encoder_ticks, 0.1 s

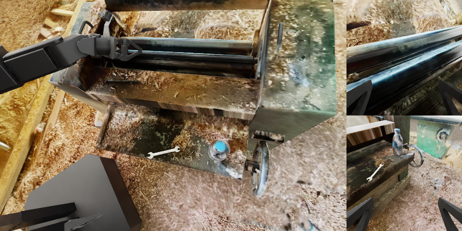R joints 2 5 -2 -113 -6 -1 42, 440 -236 146, 93 -2 -37, -2 -100 0, 99. L joints 70 -10 -61 18 88 22 -27, 759 247 140, 70 0 -71, 36 -86 36, 99. Camera 758 -264 651, -1 38 -93, 84 -51 -21
2074,2110,2021,762,1985,2034,2531,99,2841,1938,1358,2256,3051,2295,1739,99

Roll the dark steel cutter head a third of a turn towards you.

2074,2110,2021,762,1985,2034,2531,99,2841,1941,1361,2250,3055,2295,1742,100
